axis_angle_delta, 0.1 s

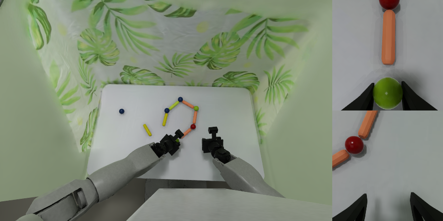R 370 -164 65, 60 6 -79, 10 -100 0, 54. L 368 15 25, 40 -48 -78, -76 -65 1, 34. Base. Head 0 66. Camera 159 63 984, 39 1 -92, 0 -100 -1

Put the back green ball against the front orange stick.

right position: 0.0 0.0 0.0; gripper: 5.5
left position: 0.3 -0.1 -0.2; rotation: 0.24 -0.83 0.51 0.2; gripper: 2.3
base: 0.0 0.0 0.0
head: -0.1 0.1
